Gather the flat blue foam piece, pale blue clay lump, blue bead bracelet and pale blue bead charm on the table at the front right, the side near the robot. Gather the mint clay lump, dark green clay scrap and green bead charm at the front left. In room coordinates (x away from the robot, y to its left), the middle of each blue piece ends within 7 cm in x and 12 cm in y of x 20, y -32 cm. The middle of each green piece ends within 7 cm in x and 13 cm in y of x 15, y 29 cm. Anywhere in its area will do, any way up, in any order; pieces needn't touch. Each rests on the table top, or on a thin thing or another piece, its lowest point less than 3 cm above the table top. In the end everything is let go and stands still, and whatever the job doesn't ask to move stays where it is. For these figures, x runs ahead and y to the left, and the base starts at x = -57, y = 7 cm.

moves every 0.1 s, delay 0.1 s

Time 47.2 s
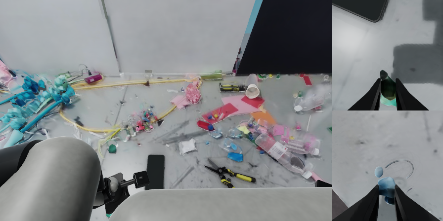C546 R626650279478597514557501582019e621520255 L465654292515599506534500406018e409550249

R520512477 L504500488500512500500
R509508485 L502500494500508500500
R504511493 L502506496500504499500
R502514498 L502511496
R502515499 L502514495
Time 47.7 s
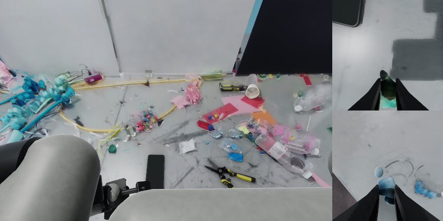C546 R633655270479597513556501583019e622525255 L466655288515599504521501402018e409549249

R501512501 L505512494e505505505
R502509502 L505509497500501499500e505501508
R501507502 L502503507
R501507502 L502500517505501500500
R502507502 L504504503
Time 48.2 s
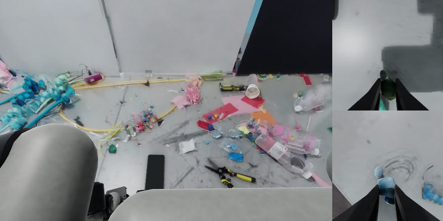C546 R633661269479597513556501583019e623531254 L466661284515599502520499402018e411551250

R502506502 L503506500
R501504502 L503505499
R501502503 L503502500e502499505
R501500503 L504500501e502497505
R501499504 L502498505
